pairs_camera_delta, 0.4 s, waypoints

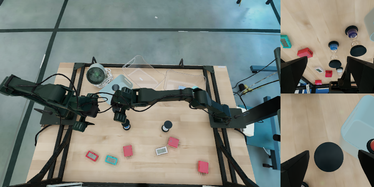R -129 73 851, -62 20 76, 19 -90 39, 65. L -230 120 779, 40 48 78, 26 -88 40, 69. Camera 935, 1 -41 -91

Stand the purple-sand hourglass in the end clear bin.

R: position x=-12 y=+15 z=+26 rotation rx=-1.0 ry=-1.0 rz=+1.6 grip=+1 | L: position x=+0 y=+0 z=+0 rotation rx=+0.0 ry=+0.1 rz=-0.1 grip=+1
